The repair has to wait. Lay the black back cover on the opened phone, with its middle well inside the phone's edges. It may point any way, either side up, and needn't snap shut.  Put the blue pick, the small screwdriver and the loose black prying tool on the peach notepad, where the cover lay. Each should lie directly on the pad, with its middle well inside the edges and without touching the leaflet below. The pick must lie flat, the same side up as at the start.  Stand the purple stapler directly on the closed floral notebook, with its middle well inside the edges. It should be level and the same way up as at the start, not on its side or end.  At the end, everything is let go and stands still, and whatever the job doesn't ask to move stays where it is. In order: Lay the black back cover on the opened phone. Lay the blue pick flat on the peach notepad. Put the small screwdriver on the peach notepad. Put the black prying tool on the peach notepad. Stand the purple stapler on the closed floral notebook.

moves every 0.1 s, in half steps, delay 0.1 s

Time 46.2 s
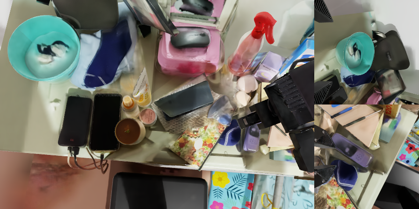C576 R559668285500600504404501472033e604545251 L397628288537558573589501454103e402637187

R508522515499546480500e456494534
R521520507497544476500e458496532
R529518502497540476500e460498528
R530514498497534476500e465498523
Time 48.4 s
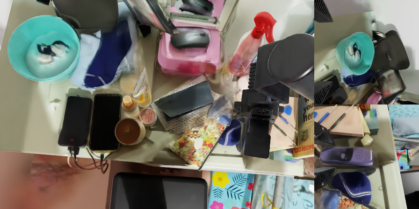C576 R567676286527596494406528519042e591545262 L397628288537558573589501454103e402637187

R502508500
R502508500
R502508500
R504508499
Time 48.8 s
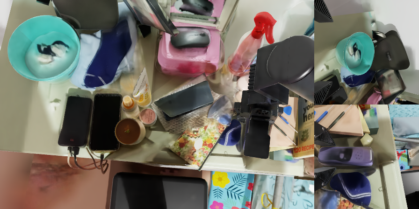C576 R567677286527596494406528519042e591546262 L397628288537558573589501454103e402637187

R504508499
R504508499
R502506500
hold
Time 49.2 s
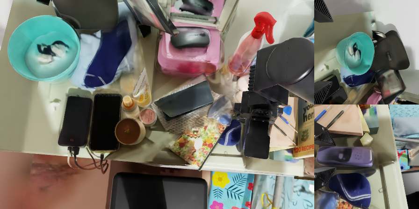C576 R568678286527596494406528519042e591547262 L397628288537558573589501454103e402637187

hold
hold
R500500500500500500460
R500500500500500500460
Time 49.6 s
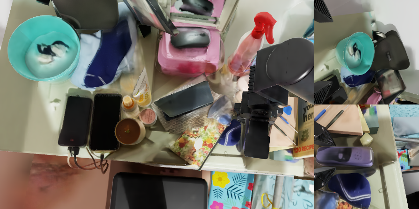C576 R568678286527596494406528519034e591547263 L397628288537558573589501454103e402637187

R500500500500500500466
R500500500500500500466
R500500500500500500466
R500488500
R500476500
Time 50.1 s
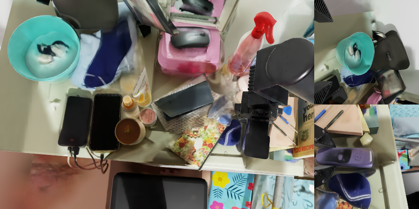C576 R568678286527596494406528519034e591546262 L397628288537558573589501454103e402637187

R500468500
R500468500
R498468500
R498466500
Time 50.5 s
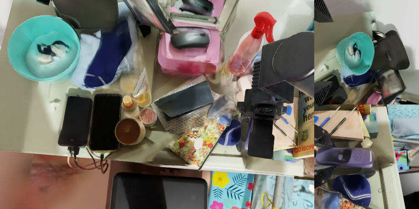C576 R568673285527596494406528519034e592544260 L397628288537558573589501454103e402637187

R498474502
R500476502
R500472500
R498466500
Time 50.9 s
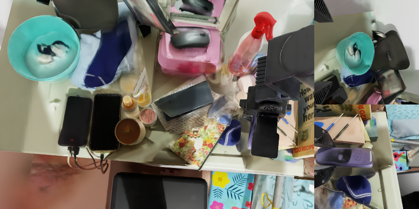C576 R568667285527596494406528519034e592540257 L397628288537558573589501454103e402637187

R498466500
R498466500
R500468500
R498476502
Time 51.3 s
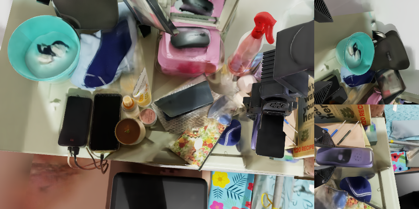C576 R568662285527596494406528519034e593537254 L397628288537558573589501454103e402637187

R498488502
R498494500
R500496500
hold
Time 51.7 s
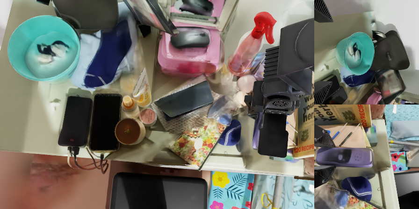C576 R568660286527596494406528519034e593537254 L397628288537558573589501454103e402637187

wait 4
R493502497500496498490e497502505
R480510489495480495490e489512520
R458522478490460489490e475528540
R435530467486444488490e463544556
R412534462486432490490e457560565
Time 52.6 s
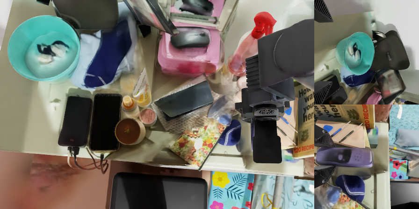C576 R561662283535594498407535494034e589542260 L397628288537558573589501454103e402637187

R392534463489424493490e451572566
R373530461494422499490e448580562
R361524463499426506490e449584554
R359516463502434512490e452584545
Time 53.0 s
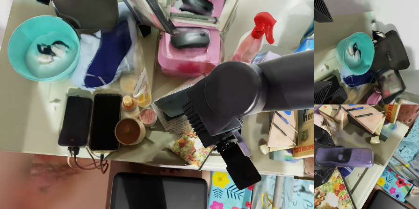C576 R539667277536592516424538447034e580555271 L397628288537558573589501454103e402637187

R372506466504446516490e458576534
R395500470504460516490e469560523
R434500477501476510490e480538513
R470502488499492504490e491518505
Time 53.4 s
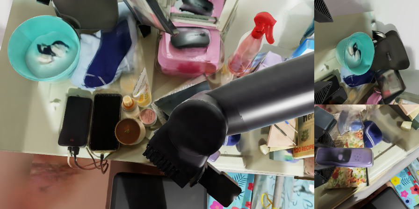C576 R520667273522594527439535429034e573566276 L397628288537558573589501454103e402637187

R491502495
hold
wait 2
R500506500
R502512502
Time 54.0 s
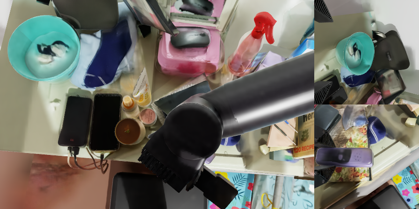C576 R518667272521594527440534427034e572568277 L397628288537558573589501454103e402637187

R503514504
R502514502e510528503
R502512502e512530502
R502512500
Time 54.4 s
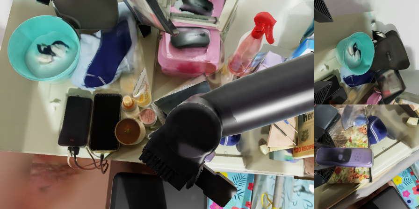C576 R518670273521594527440534427034e573571277 L397628288537558573589501454103e402637187

R502508502
R502508502
R502508502
R502510502
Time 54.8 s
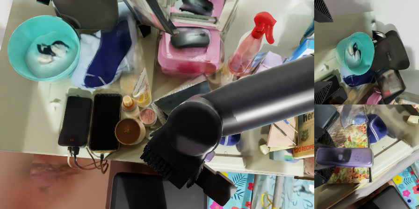C576 R518671273521594527440534427034e574574277 L397628288537558573589501454103e402637187

R502510502e508518501
R502510500e508520501
R502508500
R502506502
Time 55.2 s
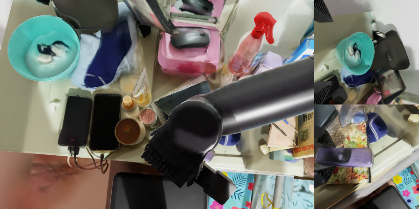C576 R519673274521594527440534427034e574576277 L397628288537558573589501454103e402637187

R503508504
R502510502
R502510502
R502506500
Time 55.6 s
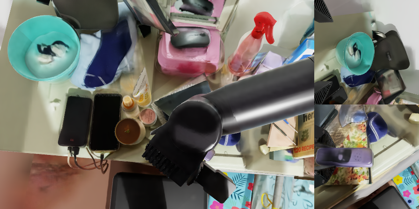C576 R519674274521594527440534428034e575577277 L397628288537558573589501454103e402637187

hold
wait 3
R500502500500500500514
R500502500500500500512
R500500500500500500511
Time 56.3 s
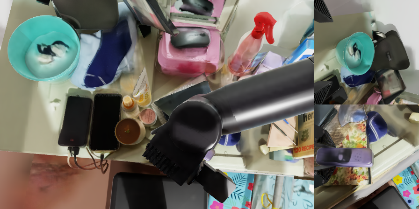C576 R519674274521594527440534427042e575577277 L397628288537558573589501454103e402637187

hold
hold
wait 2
R500488500
R500476500
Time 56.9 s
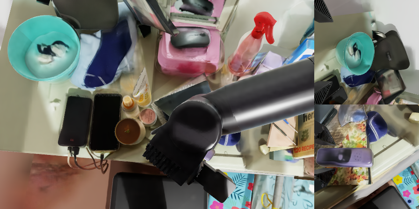C576 R519674274521594527440534427046e575576277 L397628288537558573589501454103e402637187

R499468504
R501468504
R501468504
R501478504
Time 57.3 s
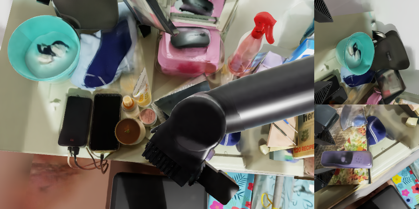C576 R519669274521594526440534427046e575573277 L397628288537558573589501454103e402637187

R499478506
R500472502
R501468504
R501468504
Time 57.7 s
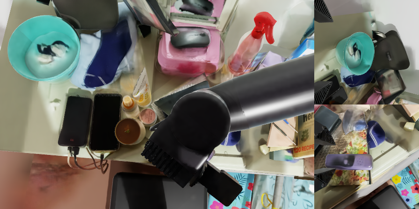C576 R519663274521594526440534427046e576570276 L397628288537558573589501454103e402637187

R501466504
R499478504
R499492506
R501498504e498488498
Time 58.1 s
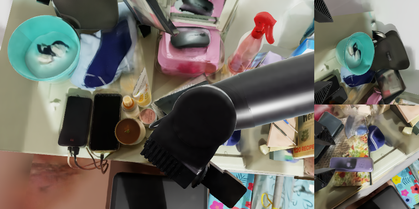C576 R519660274521594527440534427046e577567275 L397628288537558573589501454103e402637187

Re498488498
R501498504
hold
hold
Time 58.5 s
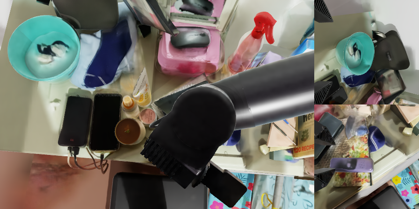C576 R519659274521594527440534427046e576566275 L397628288537558573589501454103e402637187

hold
hold
hold
hold
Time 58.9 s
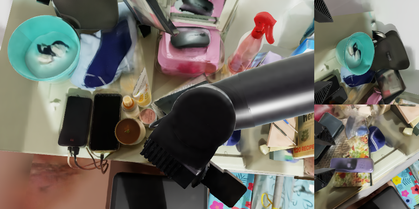C576 R519659274521594527440534427046e576566275 L397628288537558573589501454103e402637187

hold
hold
hold
hold
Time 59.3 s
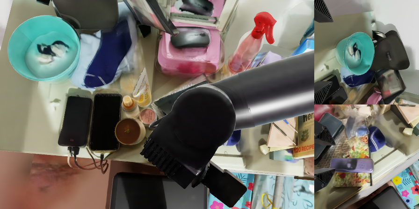C576 R519659274521594527440534427046e576566275 L397628288537558573589501454103e402637187

hold
hold
hold
hold
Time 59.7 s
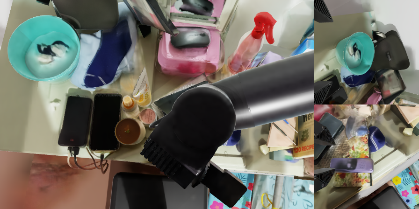C576 R519659274521594527440534427046e576566275 L397628288537558573589501454103e402637187

done
